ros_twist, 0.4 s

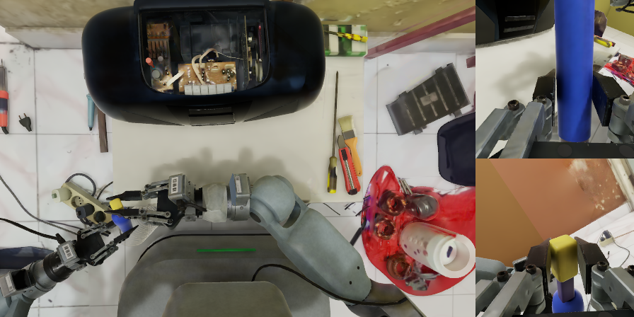R 206 205 422, 0 99 11, 87 6 -48, 23. L 133 227 271, 51 -85 -13, -81 -52 27, 28. Camera 297 4 874, -2 -5 -100, 0 -100 5

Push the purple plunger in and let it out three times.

right_twist: {linear: {x: 0.049, y: -0.026, z: 0.086}, angular: {x: 0.00, y: 0.00, z: 0.00}}
right_gripper: {position: 0.000}
left_twist: {linear: {x: 0.002, y: -0.001, z: 0.001}, angular: {x: 0.00, y: 0.00, z: 0.00}}
left_gripper: {position: 0.000}
